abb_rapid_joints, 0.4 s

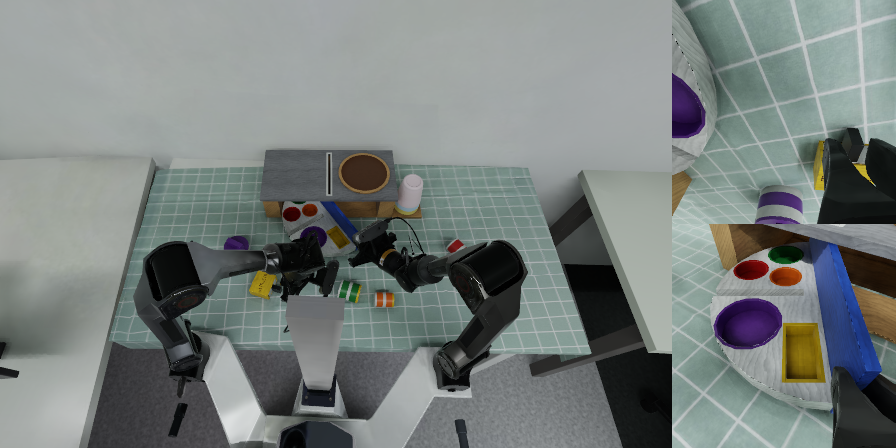R joints 33 98 -24 -6 -38 2, 309 -86 68, 67 49 -55, 59 -81 0, 8. L joints -59 101 -60 16 63 35, 186 84 64, 14 26 -96, -96 26 -7, 23. Camera -162 -24 914, 52 0 -85, 3 -100 2
T_ROB_R: MoveAbsJ [32.9,97.9,-23.8,-6.5,-37.5,2.0], vmax, fine, tool0;
T_ROB_R: g_MoveTo 8.0;
T_ROB_L: MoveAbsJ [-58.9,100.5,-60.3,16.3,63.0,34.8], vmax, fine, tool0;
T_ROB_L: g_MoveTo 22.7;

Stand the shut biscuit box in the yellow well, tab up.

T_ROB_R: MoveAbsJ [32.7,98.4,-24.4,-7.1,-38.4,2.4], vmax, fine, tool0;
T_ROB_R: g_MoveTo 3.2;
T_ROB_L: MoveAbsJ [-59.6,102.1,-59.0,17.0,67.2,34.9], vmax, fine, tool0;
T_ROB_L: g_MoveTo 22.9;
